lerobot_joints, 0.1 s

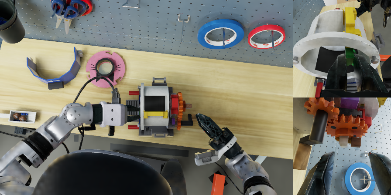R joints -17 -42 35 44 -82 -24 -72, 233 -144 121, 64 77 3, -12 7 99, 44. L joints -18 39 -34 5 -10 -12 -41, 220 16 134, 22 -88 -42, -97 -13 -22, 10. Camera 105 -19 811, 23 3 -97, 14 -99 0
{"right_j1.pos": -16.7, "right_j2.pos": -41.5, "right_j3.pos": 35.2, "right_j4.pos": 44.0, "right_j5.pos": -82.5, "right_j6.pos": -24.0, "right_j7.pos": -71.7, "right_grip.pos": 54, "left_j1.pos": -17.9, "left_j2.pos": 39.0, "left_j3.pos": -33.5, "left_j4.pos": 4.5, "left_j5.pos": -9.8, "left_j6.pos": -12.1, "left_j7.pos": -41.1, "left_grip.pos": 12}

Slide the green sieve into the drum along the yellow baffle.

{"right_j1.pos": -16.7, "right_j2.pos": -41.5, "right_j3.pos": 35.2, "right_j4.pos": 44.0, "right_j5.pos": -82.5, "right_j6.pos": -24.0, "right_j7.pos": -71.7, "right_grip.pos": 56, "left_j1.pos": -18.4, "left_j2.pos": 38.0, "left_j3.pos": -34.0, "left_j4.pos": 4.4, "left_j5.pos": -9.2, "left_j6.pos": -11.2, "left_j7.pos": -40.5, "left_grip.pos": 0}
